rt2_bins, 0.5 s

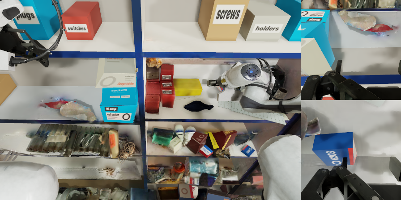R 693 -355 386, 68 4 -73, -6 100 0, 69. L 349 365 736, 47 2 -88, 0 100 2, 88. Camera -110 -2 1035, 72 2 -69, 2 -100 0

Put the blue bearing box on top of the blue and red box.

0 128 131 128 127 127 127 55 128 128 128 128 128 128 0
